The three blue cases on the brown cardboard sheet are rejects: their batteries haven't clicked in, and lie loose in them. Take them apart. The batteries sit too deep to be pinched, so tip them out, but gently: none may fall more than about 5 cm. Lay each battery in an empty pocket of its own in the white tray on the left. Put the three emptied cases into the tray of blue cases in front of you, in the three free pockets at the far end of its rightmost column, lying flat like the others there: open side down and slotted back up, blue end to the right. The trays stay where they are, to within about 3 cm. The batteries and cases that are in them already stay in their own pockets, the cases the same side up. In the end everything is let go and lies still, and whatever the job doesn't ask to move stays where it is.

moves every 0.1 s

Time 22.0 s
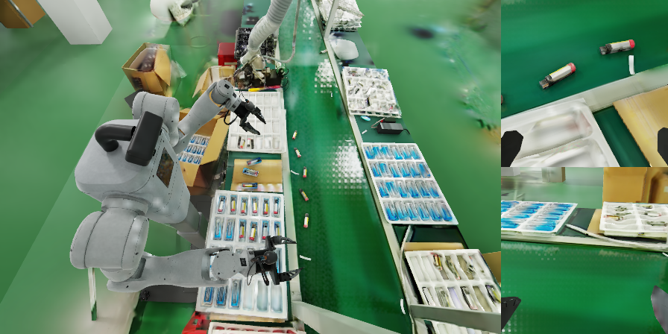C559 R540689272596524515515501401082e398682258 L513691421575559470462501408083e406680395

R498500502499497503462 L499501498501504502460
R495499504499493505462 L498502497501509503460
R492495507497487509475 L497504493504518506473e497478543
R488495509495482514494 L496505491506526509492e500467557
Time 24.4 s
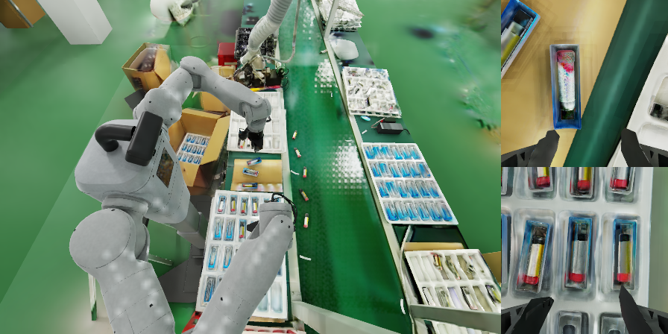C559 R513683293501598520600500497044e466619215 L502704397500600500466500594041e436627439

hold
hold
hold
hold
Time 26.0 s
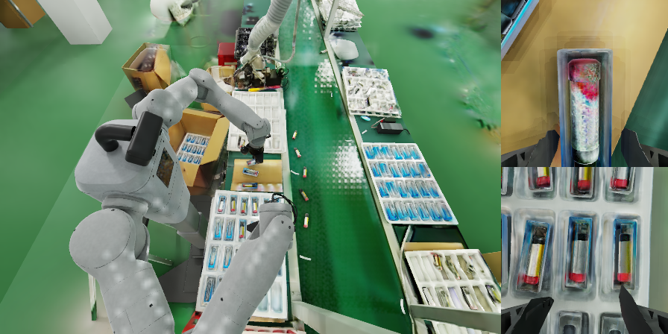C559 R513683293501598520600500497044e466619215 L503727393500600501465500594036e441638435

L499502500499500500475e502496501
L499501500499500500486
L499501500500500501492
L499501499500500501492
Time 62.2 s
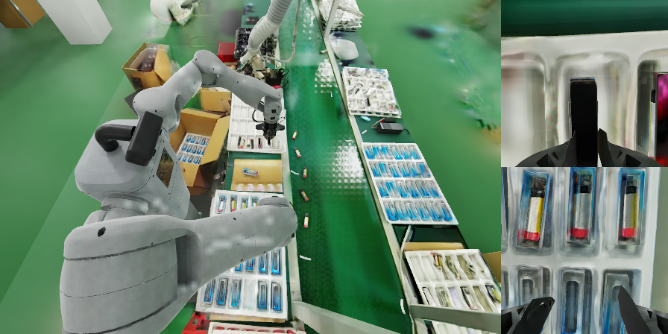C559 R512683287500600509600500496043e464561252 L522720424501600500400501503015e451620435

R504489532519500500500 L497520503
R502494517510500500500 L498514500
R500499505 L498510500
L499505501500500500514
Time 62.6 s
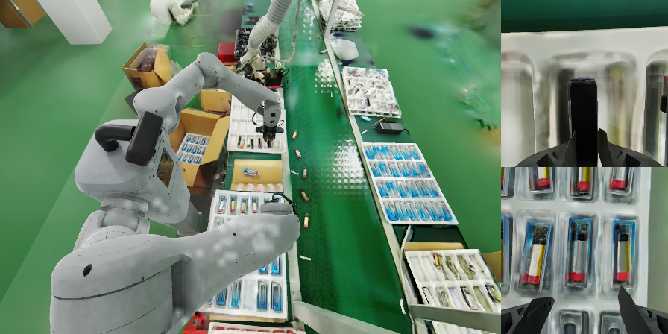C559 R513681293501598521600500496043e464563246 L521725424500600500400500503016e452621434

L498502501500500500509
L499501501500500500506
hold
hold
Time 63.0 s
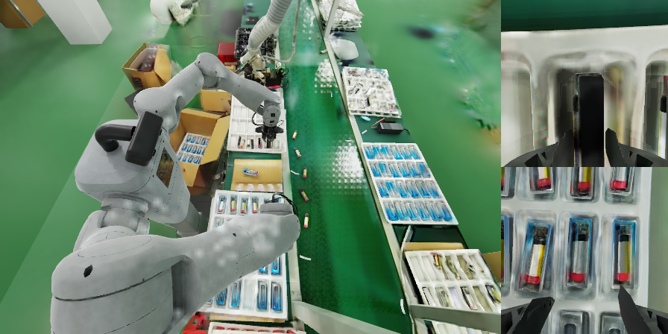C559 R513681293501598521600500496043e464563246 L521725424501600500400501503023e452621434

hold
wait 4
L500495500
L500490500
L499480497500502500500
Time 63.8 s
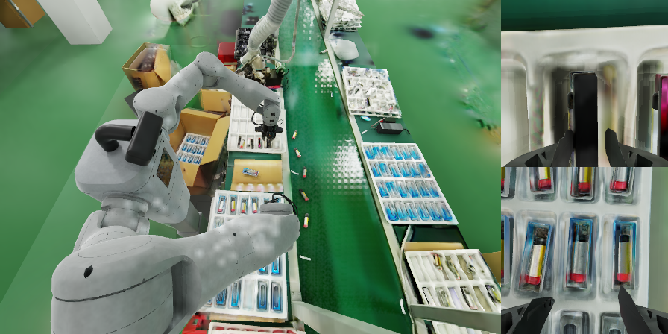C559 R513681293500598521600500497043e464563246 L520723424500600500400500503023e451621434

L500473495500505500500
L497474486500515499518
L494478478500524499518
L488486469500531499510
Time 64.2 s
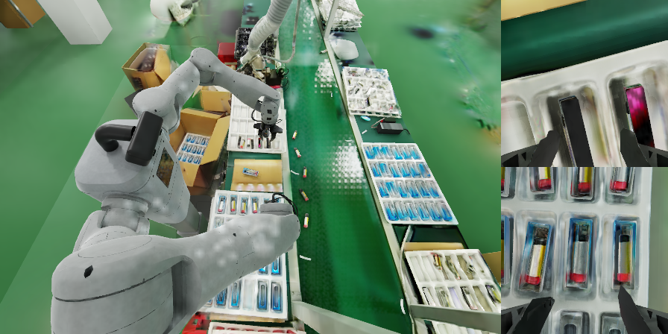C559 R513681293500598521600500497043e464563246 L518715417500600500404500529040e448618436

L486491466500535499500
L484494464500537500500
L484493464500538500500
L484493464500538500500e498505501
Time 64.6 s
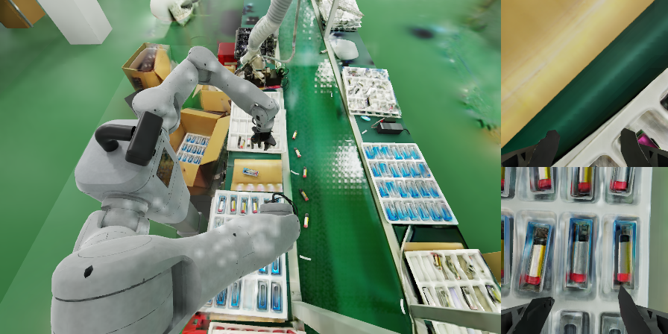C559 R513681293500598521600500497043e464563246 L511712402500600500434500575041e447617436

L484493464501537500500e500506500
L483496463500537500500
L483496462500538500500
L485495463500537499500
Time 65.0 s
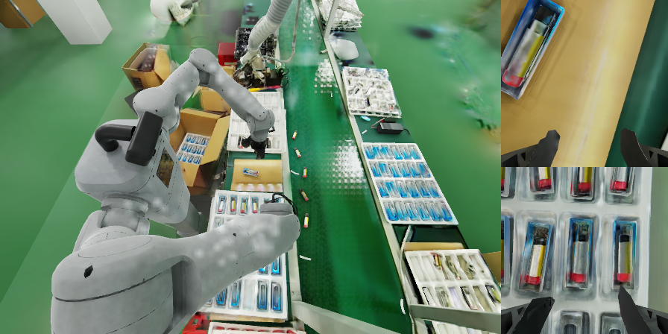C559 R513681293500598521600500497043e464563246 L504711388500600500482500598041e448619436

L485494462500537499500
L488495469500531500500
L491496475500525500500
L495497486500514499500
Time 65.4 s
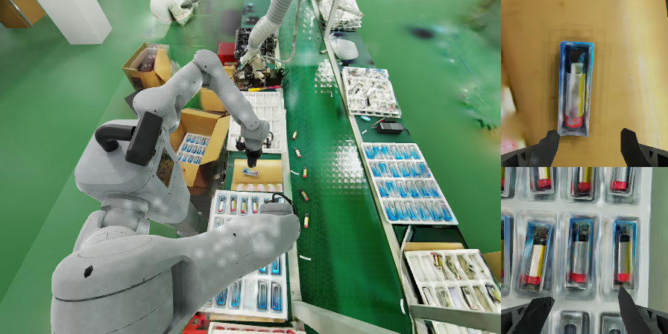C559 R513681293500598521600500497043e464563246 L499709377499600500523500597041e452619434

L498498492500507499500
L500498497
L501499498
hold
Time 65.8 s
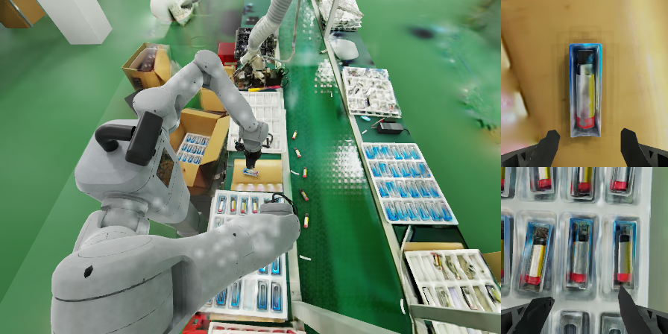C559 R513681293500598521600500497043e464563246 L499709375500600500527500596041e452619434

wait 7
L498506501
L496512502
L489524503
L486533504
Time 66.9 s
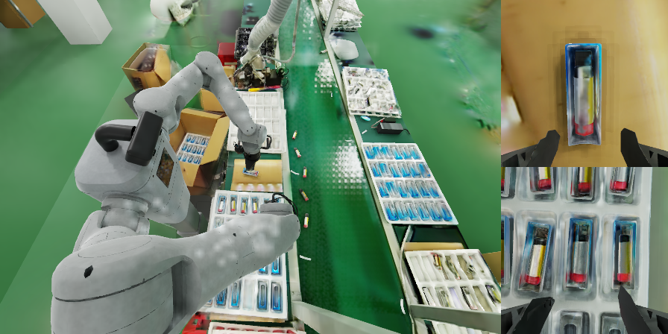C559 R513681293500598521600500497043e464563246 L498715376502600500527499596041e452621434

L485535504
L488533503
L492524501
L495517500
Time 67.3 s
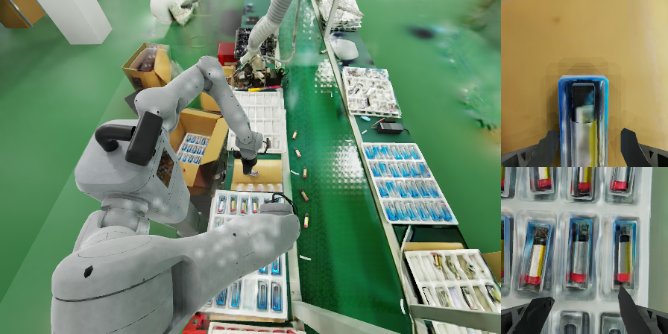C559 R513681293500598521600500497043e464563246 L495726377501600500527499596041e453624433

L498510500
L497506500
L498503500500500501475
L498501500499500501475
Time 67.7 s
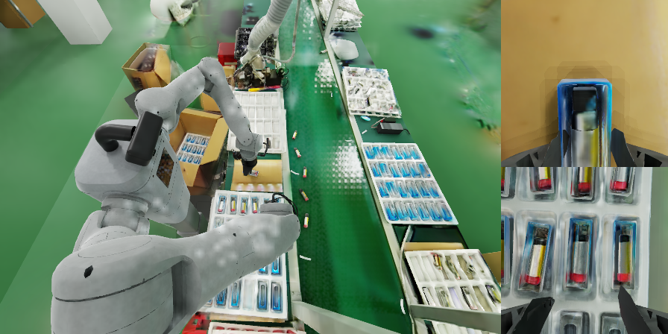C559 R513681293500598521600500497043e464563246 L495727377500600500527500596028e453625433

L498501500499500500486
L499501501500500500492
L498501500500500501492
L498500500500500501492
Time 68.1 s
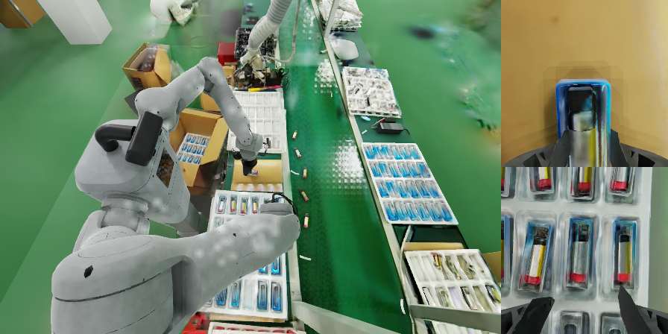C559 R513681293500598521600500497043e464563246 L495727377500600500527500596025e453625433

hold
hold
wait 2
L500495500
L500489500
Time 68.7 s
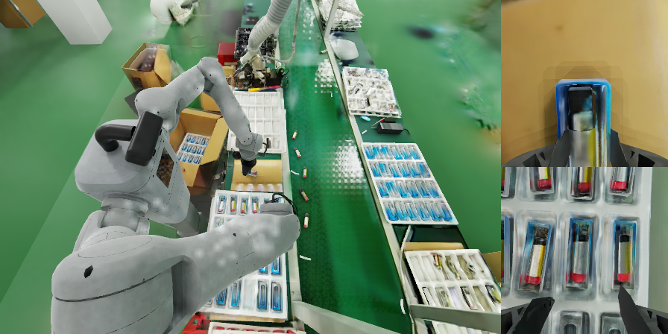C559 R513681293500598521600500497043e464563246 L493727377499600500527501596025e452625433

R500500501 L505478499499504496490
R500500502501500499500 L508470498498507493490
R500502512509500499500 L512469494496514488490
R499503522515500500500 L516471491493521483490
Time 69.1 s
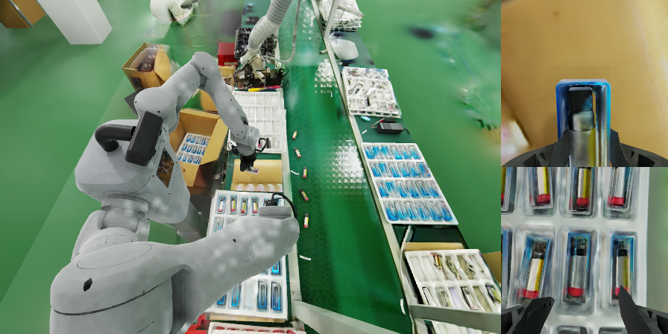C559 R513682296501596529600499497043e464565243 L496716374511599494543501590025e446621436

R498506532523500500500 L516475490490525482490
R498506542529499500500 L515478491488527482490
R497508543532500501500 L514480491486528483490
R499508545533500500500e517554469 L514479490484530483490
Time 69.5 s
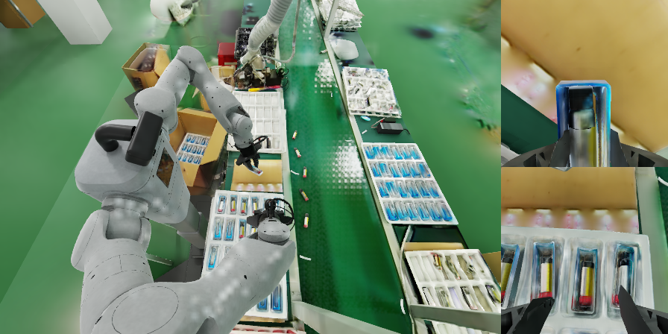C559 R512683314501575566600499499043e469579232 L502708368527591468574502567025e433618440

R498509544532500500500e519560476 L515478492481531484490e476494503
R497508545533500501500 L515479494481531486490
R498509545533500501500 L515482497481529490490
R499511544532500501500 L516482494480528492490
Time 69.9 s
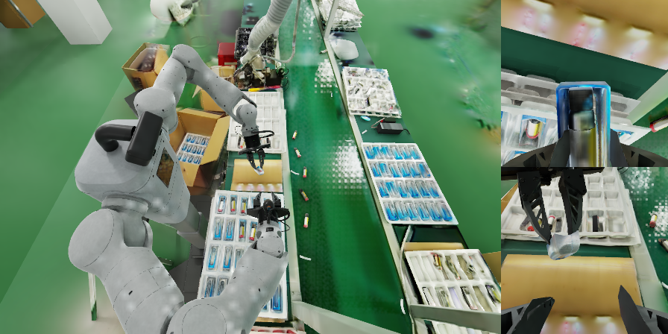C559 R512684333501534594600499499043e477603228 L507698363518570431596501527025e431618440

R498511539528499501500 L516485494483524494490
R498510533524500502500e510565516 L514488494486520497490
R500507522516500501500e502549508 L510492495490514499490
R500505513509500501500 L508496497495508499490
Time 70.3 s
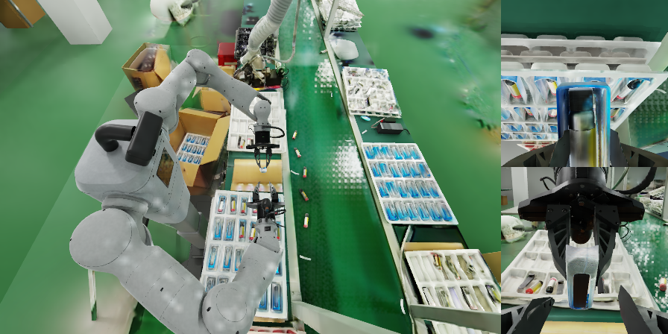C559 R511687344500505600600500500043e482624233 L511694361501555417600500502025e443620438

R502501506504500500500 L503498498498503500490
R501501503 L502498499
hold
hold
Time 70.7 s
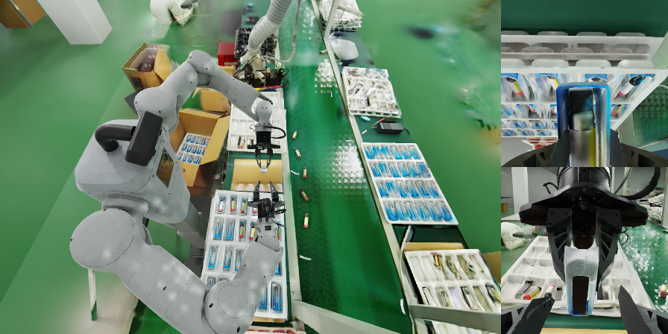C559 R511688345500503600600500500043e482627235 L511694360500555416600500500025e444621437

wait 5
R499501505
R499502509
R498503517
R498504523e500516506
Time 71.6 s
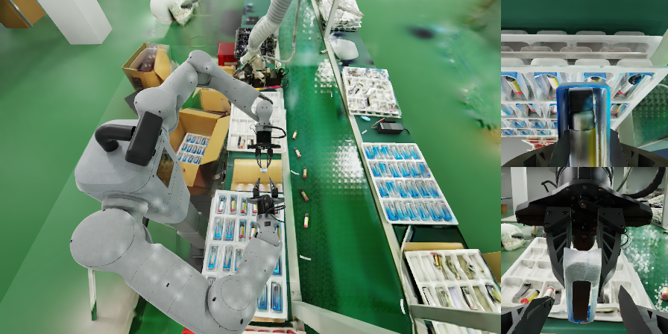C559 R511688351500503600600500501043e483628237 L511693360500555416600500500025e444621437

R498504522e498517504
R501501516
R501501509500501500469
R500501504499500500469
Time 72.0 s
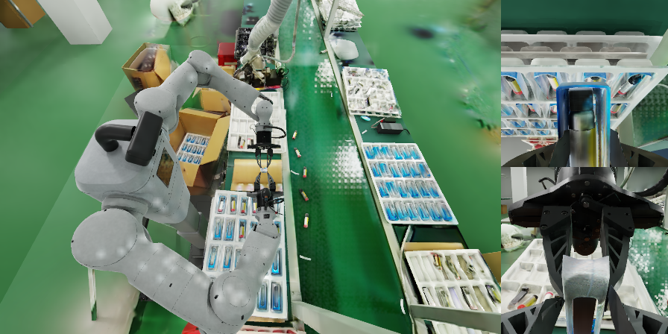C559 R511689356500503600600500500028e483633239 L511693360500555416600500500025e444621437

R500502501499500500482
R499501500499500500491e497504497
R499501500500500500490e497504497
R499501500500500500490
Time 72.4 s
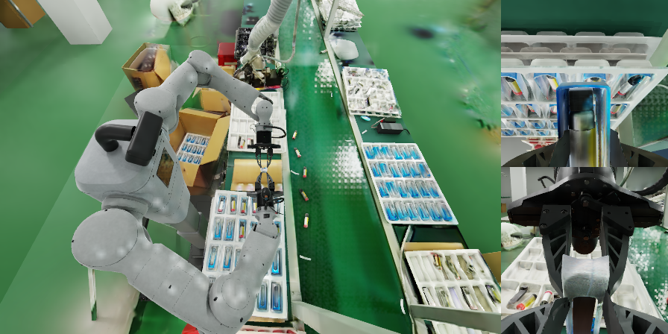C559 R511689356500503600600500500023e483633239 L511694361500555416600500500025e444621437

hold
hold
hold
hold
L500500500500500500516
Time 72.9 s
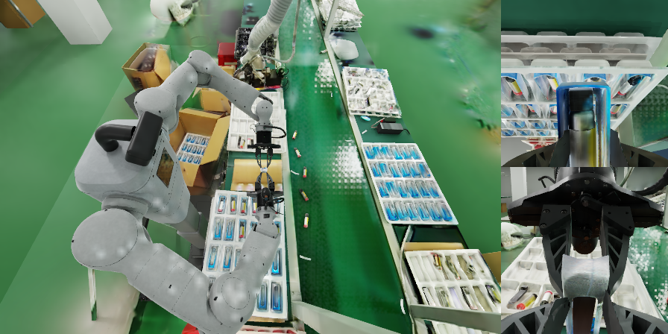C559 R511689356500504600600500500023e483633239 L511694361500555416600500500027e444621437

L500500500500500500516
L500500500500500500511
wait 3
L501500502
L501499503
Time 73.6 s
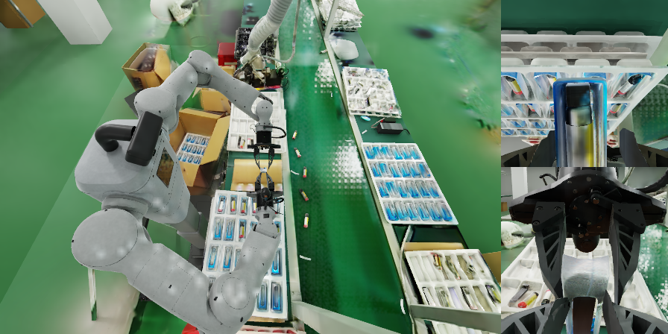C559 R511689356500504600600500500023e483633239 L511693361500555416600500500039e444621437

L501494512502501500500
L501490520503502500500
R501502503500502500490 L507488533511503499500
R502504506499504500490e497507499 L509488542518506498500
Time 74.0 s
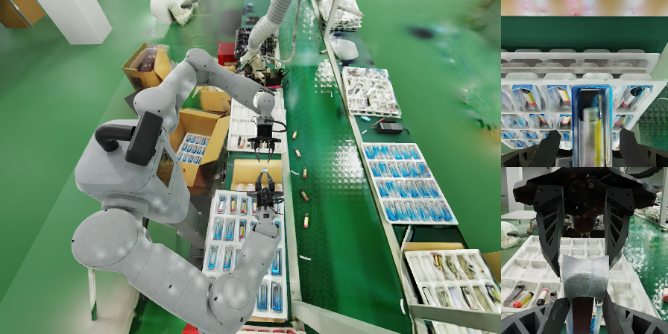C559 R511690357502504600600499498023e483634239 L511691370495564423600502495039e444619437

R501511516497508501490e498510503 L514486545524509496500
R503515523495512501490 L516489547528510496500
R499520531494513501490 L517488545529512494500
R500522534494515502490 L517489546530512493500
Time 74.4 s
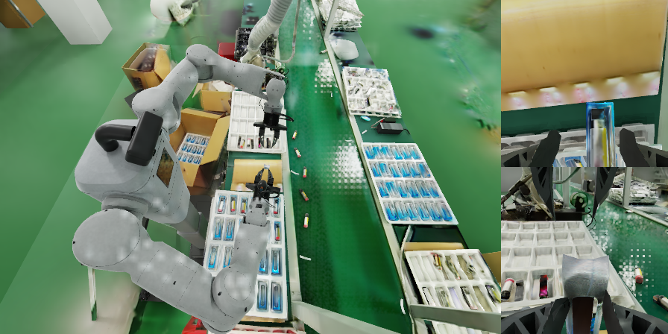C559 R515697366522512597598499478023e484638243 L516688390490589456598501479039e447615436

R498525532492514503490 L516489545529511491500
R499524529491512503490 L515490543528512491500
R500522522490508504490e501513519 L511493536523510493500
R500523516489504505490e500509515 L508494527518507494500
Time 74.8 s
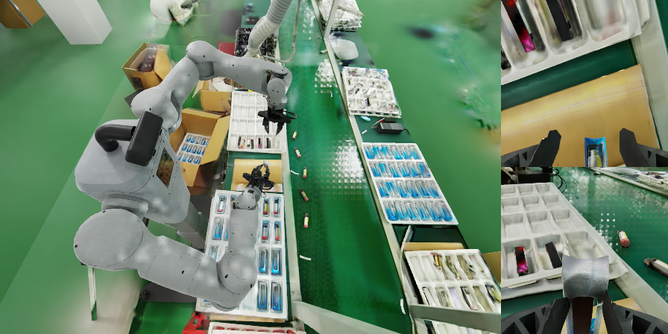C559 R514707376535527590593500464023e485643253 L522685407497600493594500465039e449611436

R504518511488502505490 L504497517511504496500
R504513510486500505490 L501498508505502498500
R505505509485500505490 L500500504e500489499
R505500510484500506490 L499500502e500487499
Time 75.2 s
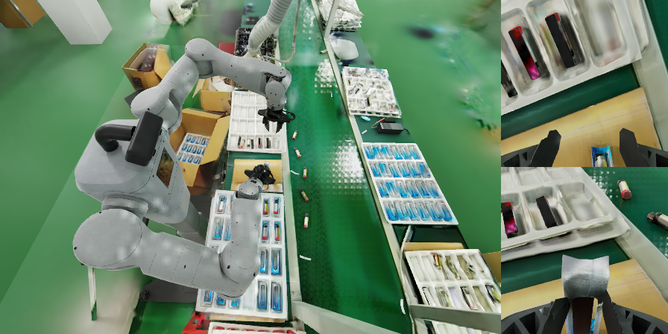C559 R516714379533549581592501462023e488640259 L522685410499600500593500462039e449609436

R504496510483499506490 L501497502
R504494510483499506490 L502497500
R505494507484500505490e506487519
R504495504485500505490e504489519 Le501489498
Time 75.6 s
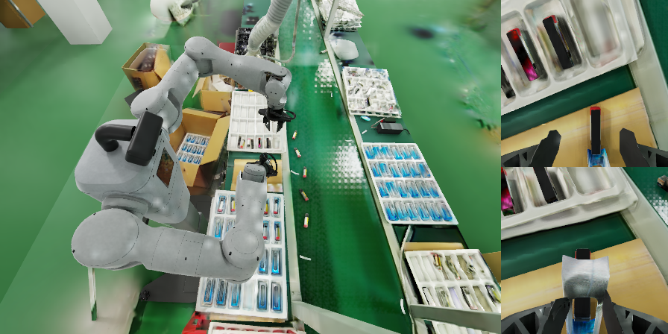C559 R516713382526571566593500462023e491633266 L522684410500600500593500462039e449607435

R502496501488500504490 Le501486498
R503495500492500502490 L502497502
R502498500496500501490 L501498500
R502499501
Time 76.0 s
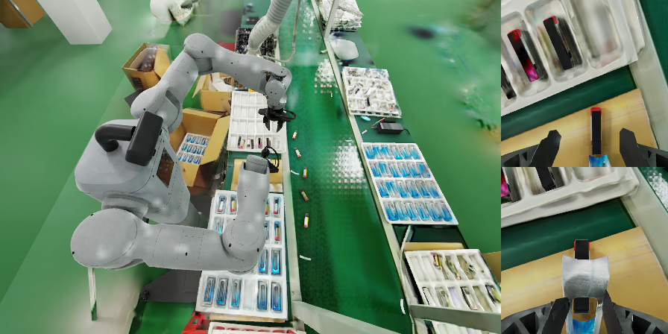C559 R517712382524577559593500462023e492630270 L523684410500600500593500462039e449605435

hold
hold
hold
hold
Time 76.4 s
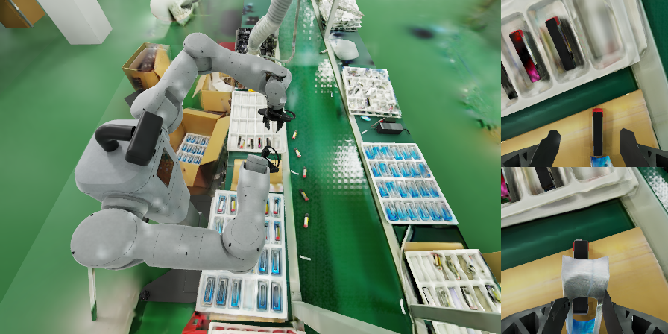C559 R517712382524577559593500462023e492630270 L522684410500600500593500463039e449604435

hold
hold
R498494496498500501490
R497487492496500502490
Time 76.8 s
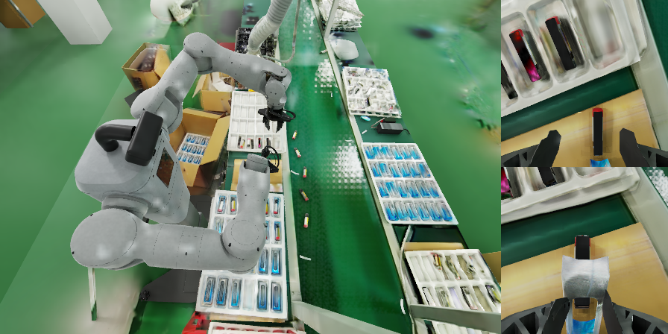C559 R516711381523579557593500462023e492628270 L522684410500600500593500462039e449604435

R495472485494500502490
R493462478491500503490 Le502489497
R491458468488498504490 L500501499e502487497
R491459460487497504490 L501499501
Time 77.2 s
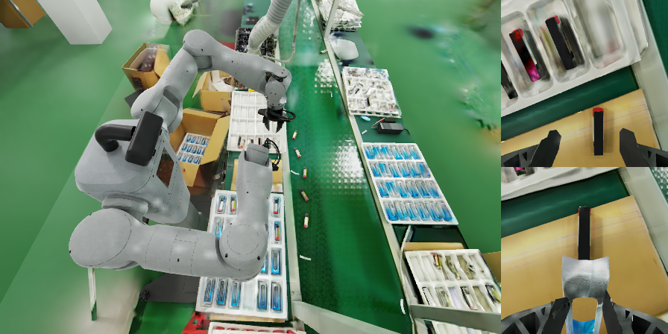C559 R512698369516589544593501464023e493617264 L523684410500600500593500462039e450602434

R492468448486496504490 L499508493
R491475440486494504490 L496516489
R490484434485494504490 L494524482e511488492
R490489431484494504490e486454476 L493530479e515487490
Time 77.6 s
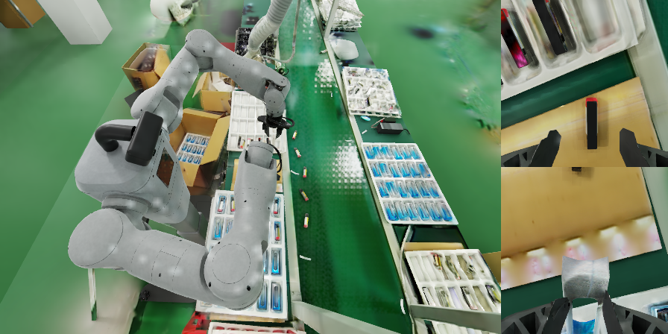C559 R507689344506597525596501471023e490603253 L522691404501600499593499463039e452601433

R490497430483494504490e482442487 L493530479
R496500426481495502490 L493530478
R494505425481495503490 L490533477
R493507426481495503490 L490533477500499502500
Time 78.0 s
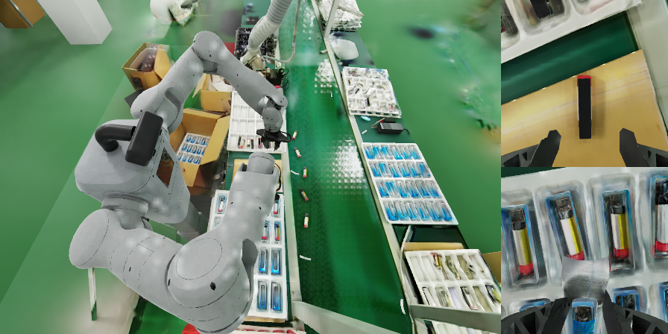C559 R503690316499600500598501480023e483584251 L520702393501600499593499463039e458601429

R493508426480495503490e483466506 L491529481e520495486
R492508426480495503490e486472509 L493525485e518494486
R492508426481495502490 L495515495
R491509427481495502490 L496509499
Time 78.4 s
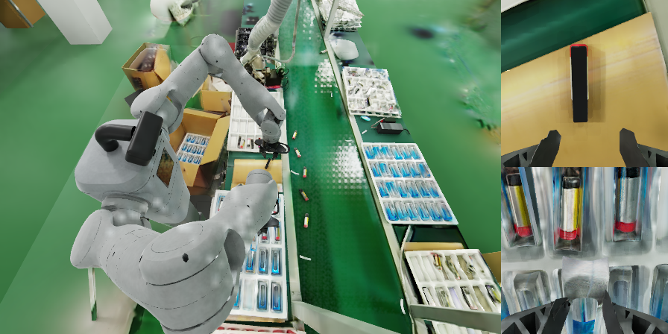C559 R500693286497596473599499487023e478575253 L519710387500600499593499462039e464601425

R489509427481496503490e494488510 L497505503
R489508427480496502490e496489515 L498503505
R491506435482495501490 L499501505e503489495
R491506444485496502490 L499501505e504488494
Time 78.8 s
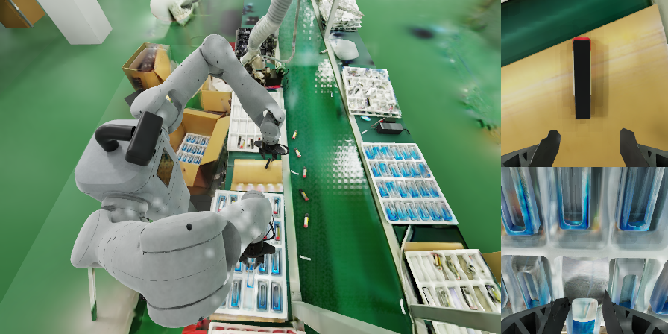C559 R497696259497586449600499494023e477572257 L518711386499600498593500462039e465600424

R493504463490498501490 L500499507
R495503478494499501490e500494520 L500499507
R497502491e498493520 L500500505
R501499494 L500500503
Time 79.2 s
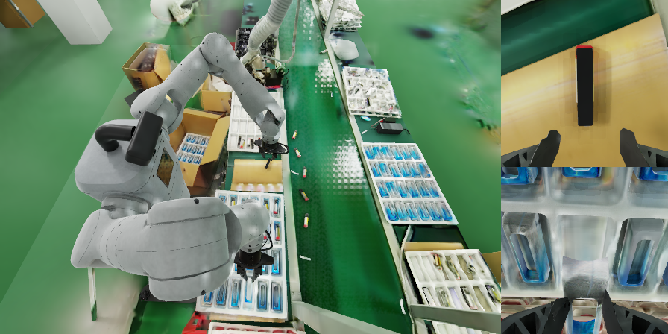C559 R495697252497582443600500495023e477571262 L518711387500600500593500463039e465599424

hold
hold
hold
hold
